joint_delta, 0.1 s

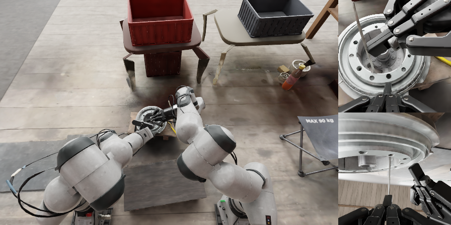R joints -96 -44 120 -121 116 90 40, 446 104 196, -15 92 -36, -98 -19 -7, 3. L joints 69 -28 -114 -165 2 213 -41, 400 105 136, 64 -21 -74, -30 -95 1, 0. Camera -137 -19 1177, 55 0 -84, 1 -100 1

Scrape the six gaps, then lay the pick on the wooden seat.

R513512491493493507506497 L502495495501498493496501
